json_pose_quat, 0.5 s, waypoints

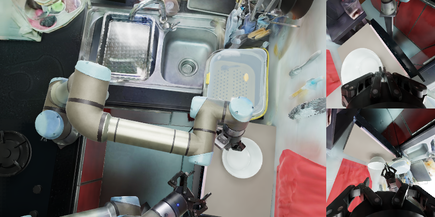R 372 -233 597, 84 -1 -54, 0 100 -1, 87. L 552 -194 446, -16 -29 -94, -21 94 -26, 7. Camera 305 -102 1660, 10 15 -98, 82 -57 0
{"right": {"position": [0.372, -0.233, 0.597], "rotation": [0.481, -0.004, 0.877, -0.006], "gripper": 0.087}, "left": {"position": [0.552, -0.194, 0.446], "rotation": [0.092, 0.091, -0.982, 0.139], "gripper": 0.007}}

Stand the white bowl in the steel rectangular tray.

{"right": {"gripper": 0.088}, "left": {"position": [0.501, -0.051, 0.503], "rotation": [0.077, 0.171, -0.971, 0.147], "gripper": 0.000}}
